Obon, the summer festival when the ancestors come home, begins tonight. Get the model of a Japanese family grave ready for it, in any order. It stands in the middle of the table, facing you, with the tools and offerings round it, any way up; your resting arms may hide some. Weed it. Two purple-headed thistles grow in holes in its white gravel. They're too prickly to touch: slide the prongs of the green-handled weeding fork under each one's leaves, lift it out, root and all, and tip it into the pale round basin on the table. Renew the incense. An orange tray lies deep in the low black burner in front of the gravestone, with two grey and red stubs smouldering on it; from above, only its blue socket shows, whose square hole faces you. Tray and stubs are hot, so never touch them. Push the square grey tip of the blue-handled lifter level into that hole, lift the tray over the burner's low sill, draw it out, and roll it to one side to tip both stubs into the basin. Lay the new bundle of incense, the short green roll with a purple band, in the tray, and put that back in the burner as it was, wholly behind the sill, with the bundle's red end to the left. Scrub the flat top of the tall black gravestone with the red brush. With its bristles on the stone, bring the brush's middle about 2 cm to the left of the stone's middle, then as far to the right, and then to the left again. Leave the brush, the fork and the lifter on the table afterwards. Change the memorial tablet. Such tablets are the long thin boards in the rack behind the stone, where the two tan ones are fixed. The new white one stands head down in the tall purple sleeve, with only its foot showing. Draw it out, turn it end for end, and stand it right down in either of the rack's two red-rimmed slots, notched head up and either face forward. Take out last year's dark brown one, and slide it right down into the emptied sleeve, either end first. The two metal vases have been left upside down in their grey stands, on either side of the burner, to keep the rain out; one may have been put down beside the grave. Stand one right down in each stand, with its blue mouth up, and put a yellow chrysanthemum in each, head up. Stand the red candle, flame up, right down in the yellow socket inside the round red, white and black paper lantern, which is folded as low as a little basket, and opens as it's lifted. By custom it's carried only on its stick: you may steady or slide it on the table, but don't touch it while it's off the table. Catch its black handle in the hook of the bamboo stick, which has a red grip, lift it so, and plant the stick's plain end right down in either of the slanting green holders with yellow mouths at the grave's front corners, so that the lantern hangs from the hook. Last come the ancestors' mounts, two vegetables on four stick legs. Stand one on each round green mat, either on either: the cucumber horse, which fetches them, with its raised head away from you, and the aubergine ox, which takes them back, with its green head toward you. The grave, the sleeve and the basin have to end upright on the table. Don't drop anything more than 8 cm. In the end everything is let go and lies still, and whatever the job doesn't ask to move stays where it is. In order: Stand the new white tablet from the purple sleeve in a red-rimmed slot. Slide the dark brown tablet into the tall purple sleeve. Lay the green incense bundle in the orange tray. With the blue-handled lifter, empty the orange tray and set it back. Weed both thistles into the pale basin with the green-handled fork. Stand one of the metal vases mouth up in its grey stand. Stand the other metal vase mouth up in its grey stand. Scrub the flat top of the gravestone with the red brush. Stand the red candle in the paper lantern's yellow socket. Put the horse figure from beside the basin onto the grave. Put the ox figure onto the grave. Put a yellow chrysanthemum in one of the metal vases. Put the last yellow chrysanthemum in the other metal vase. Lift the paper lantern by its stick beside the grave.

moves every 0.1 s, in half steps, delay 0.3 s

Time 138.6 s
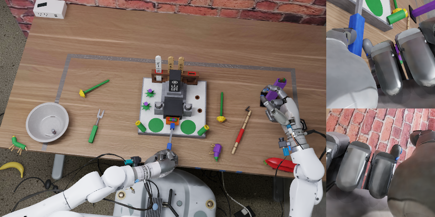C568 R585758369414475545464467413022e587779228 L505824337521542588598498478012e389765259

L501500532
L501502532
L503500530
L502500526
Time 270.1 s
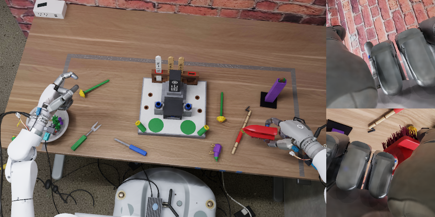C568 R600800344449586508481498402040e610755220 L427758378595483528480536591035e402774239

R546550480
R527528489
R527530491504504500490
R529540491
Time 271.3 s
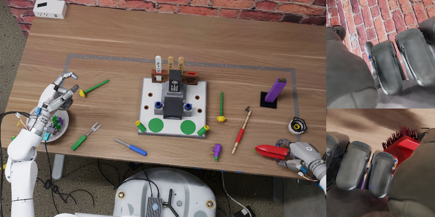C568 R615826334450586510478498403040e608759222 L427758378595483528480536591035e402774239

R507516507
R507504509
R505500510
R505500510
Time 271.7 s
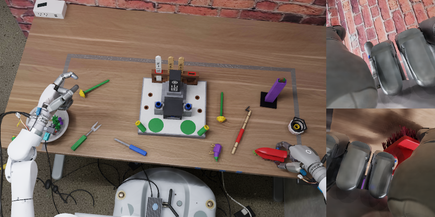C568 R616831334450586510478498403040e608760224 L427758378595483528480536591035e402774239

R503502510
R503502510
R503502510
R503504510
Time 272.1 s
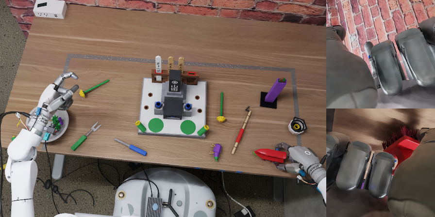C568 R616834334450586510477498403040e607761225 L427758378595483528480536591035e402774239

R503500510
R505498506
R504498504
R504498502
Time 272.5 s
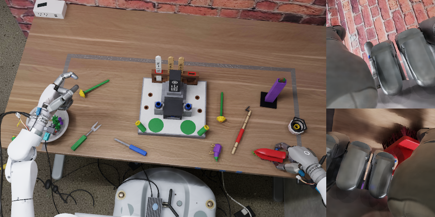C568 R616835335450586511477499403040e607762226 L427758378595483528480536591035e402774239

R504498502
R504498504
R504498504
R504498504
R504498502
R504498502
R504498502
R504498502
R504498502
R502498502500502498521
R502498502500502500521
R500498500502500500513
R498496502
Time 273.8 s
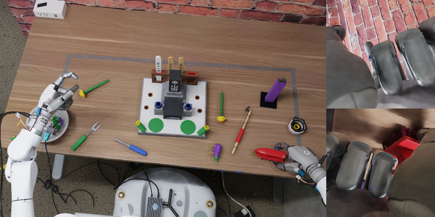C568 R616835335450586511477499403048e607762226 L427758378595483528480536591035e402774239

R498496504
R498496504
R498496502
R498496502
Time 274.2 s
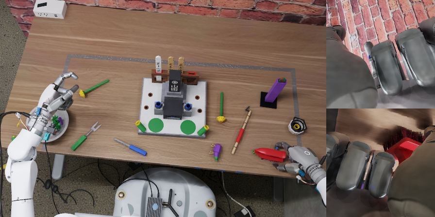C568 R616835335451586512477500403055e607762226 L427758378595483528480536591035e402774239

R498496504
R498496504
R498496502
R498496502
R498496504
R498496504
R498496502
R498496502
R498496504
R498496504
R498496502
R498496502
R500486502
R504478502
R512462501
R516452502
R518446500
R518444498
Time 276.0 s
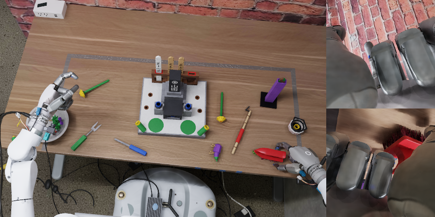C568 R617832334450586511477499403055e608761225 L427758378595483528480536591035e402774239

R518448500503492486500
R516452504505484471500
R513452507507482467494
R511454507509480467494
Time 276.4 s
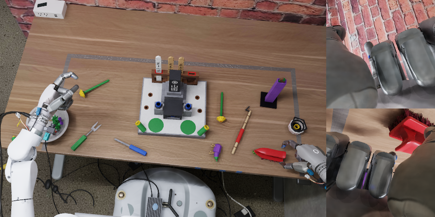C568 R621823333453588511478500402055e610757223 L427758378595483528480536591035e402774239

R513460507509480467493
R515462507509480467500
R515466509509482467500
R515470509509482467500
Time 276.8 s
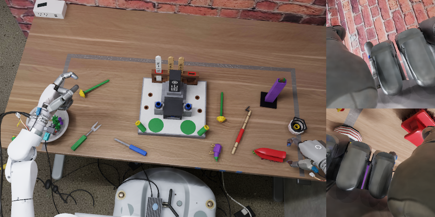C568 R625817334474596509492507401049e612753221 L427758378595483528480536591035e402774239

R513474507507480467493
R513478507507480467493
R515482509509480467494
R515486509509480467500
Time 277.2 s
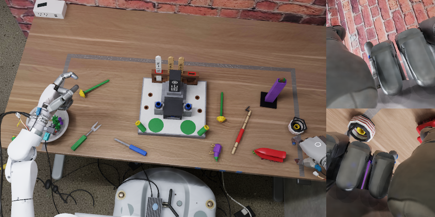C568 R630813334499599512508512401041e613751219 L427758378595483528480536591035e402774239

R513492507507482467500
R511494507507480469500
R509498505507480469494
R511502505507482467494
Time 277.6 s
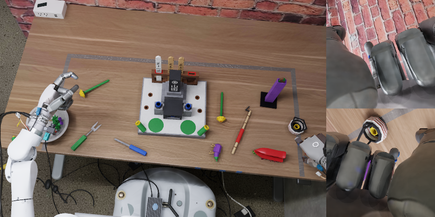C568 R635812335519597516522512403036e613750218 L427758378595483528480536591035e402774239

R509508505507482467500
R507512505507480469500
R502518504505480471500
R500518502504484476500
